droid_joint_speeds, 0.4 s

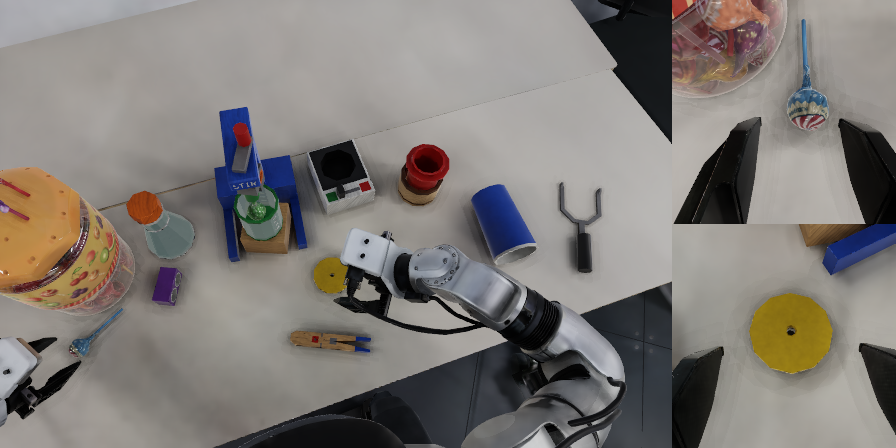R joints -25 -54 15 -29 41 56 24, 268 -104 39, 43 58 -70, 80 -60 -1, 76. L joints -33 64 -8 54 -16 -22 -75, 299 309 33, 45 -57 -69, -86 -47 -18, 42. Camera 90 -20 680, 37 -14 -92, -35 -94 0

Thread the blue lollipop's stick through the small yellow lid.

[-0.16, 0.24, 0.27, 0.27, -0.19, -0.10, -0.05, 0.05, 0.02, -0.08, -0.04, -0.08, 0.04, 0.08, 0.15, 0.48]
